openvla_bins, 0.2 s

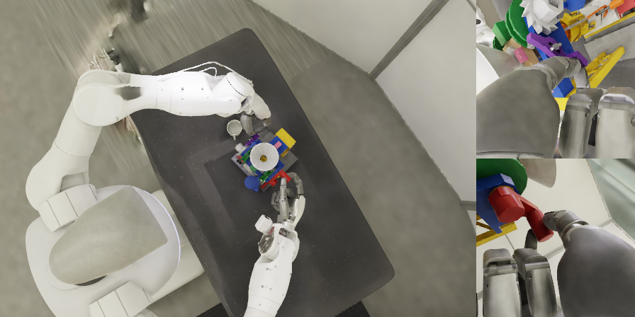R 148 59 1022, -34 -92 -22, -53 37 -76, 16, tips -45 -86 192, -43 -108 192, -23 -77 97, -4 -81 91, 15 -88 82. L 59 -80 1066, -7 64 77, 68 -53 51, 0, tips -37 93 189, -37 99 188, -21 75 100, -1 76 94, 18 83 84. Camera 1322, 0 -16 -99

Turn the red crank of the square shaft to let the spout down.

128 128 128 128 128 128 22 128 128 128 128 128 128 128 128 128 128 128 128 128 128 128 128 128 128 128 128 128 0 128 128 128 128 128 128 128 128 128 128 128 128 128 128 128
